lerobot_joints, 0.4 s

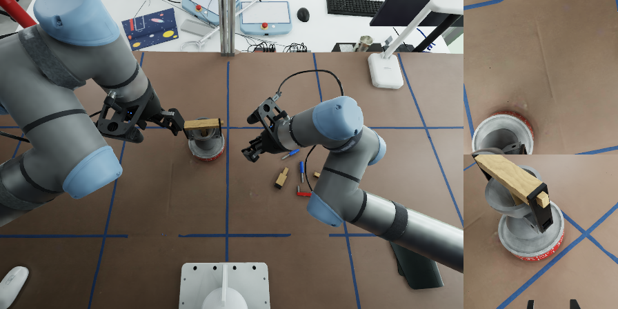R joints 33 -61 95 -54 110 28, 463 -76 123, 19 45 -87, 76 -63 -17, 40. L joints -43 -129 -106 -74 -119 133, 477 172 219, 1 0 -100, 21 98 0, 88. Camera 227 -15 696, 35 -1 -94, -1 -100 1
{"right_j1.pos": 33.0, "right_j2.pos": -61.0, "right_j3.pos": 94.7, "right_j4.pos": -53.5, "right_j5.pos": 109.9, "right_j6.pos": 28.0, "right_grip.pos": 45, "left_j1.pos": -42.7, "left_j2.pos": -129.0, "left_j3.pos": -106.2, "left_j4.pos": -74.3, "left_j5.pos": -118.6, "left_j6.pos": 133.1, "left_grip.pos": 100}

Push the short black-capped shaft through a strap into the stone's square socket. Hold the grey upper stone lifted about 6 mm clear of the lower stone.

{"right_j1.pos": 14.0, "right_j2.pos": -65.0, "right_j3.pos": 110.0, "right_j4.pos": -92.0, "right_j5.pos": 72.1, "right_j6.pos": 82.6, "right_grip.pos": 46, "left_j1.pos": -41.3, "left_j2.pos": -142.4, "left_j3.pos": -90.0, "left_j4.pos": -77.0, "left_j5.pos": -117.8, "left_j6.pos": 191.1, "left_grip.pos": 100}
